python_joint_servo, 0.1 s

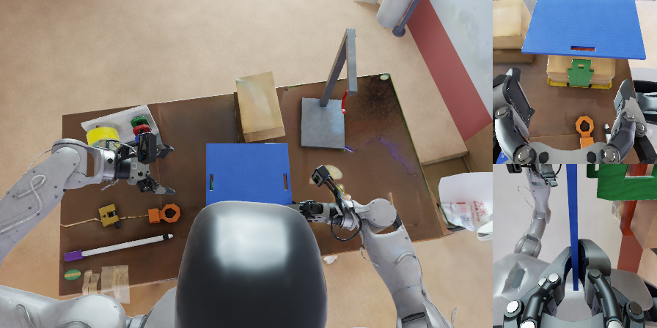R joints -72 -46 64 -90 44 -8 72, 336 -95 217, -2 100 3, -2 3 -100, 6. L joints 24 -10 -18 -104 27 -53 -3, 386 206 292, 18 -87 -46, -98 -21 0, 99. Camera 74 -3 1224, 35 2 -93, 10 -99 1
right.servo_j([-1.257, -0.805, 1.114, -1.577, 0.773, -0.132, 1.264])
right.gripper.move(0.006)
left.servo_j([0.411, -0.170, -0.311, -1.818, 0.471, -0.918, -0.056])
left.gripper.move(0.099)

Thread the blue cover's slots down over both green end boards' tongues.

right.servo_j([-1.253, -0.816, 1.105, -1.573, 0.764, -0.132, 1.259])
right.gripper.move(0.000)
left.gripper.move(0.100)
